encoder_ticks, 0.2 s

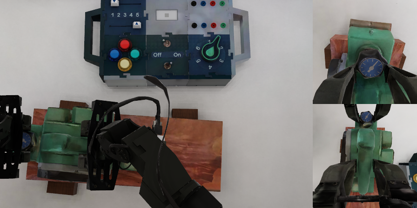R joints 42 20 -2 25 51 123, 341 121 205, 5 52 -85, 100 -6 2, 32. L joints -6 6 23 0 60 -98, 355 250 162, 1 0 -100, 100 -2 1, 39. Camera 295 -14 907, 17 -1 -98, -1 -100 0
2524,2272,2020,2334,2623,3442,32,1984,2111,2307,2053,2733,938,39

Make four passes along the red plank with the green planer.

2553,2289,1953,2325,2628,3470,0,2029,2094,2308,2059,2733,978,0
